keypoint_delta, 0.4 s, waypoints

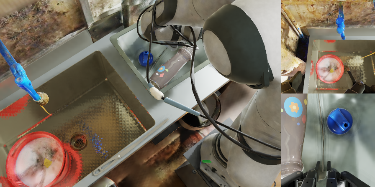R 111 884 539, -8 99 6, -78 -10 62, 18. L -401 550 36, -31 87 40, 79 0 61, 89. Camera 947, 0 94 34, 100 0 0

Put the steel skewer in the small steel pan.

R505389493496499501508500501
